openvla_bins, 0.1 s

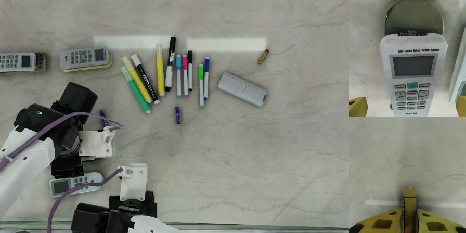R -88 191 813, 1 -12 99, 100 -2 -1, 10. L -239 78 785, -19 23 95, 11 97 -21, 74. Camera 847, -1 -20 -98

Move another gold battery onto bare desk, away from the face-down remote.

128 128 128 128 128 128 16 128 128 128 128 128 128 203
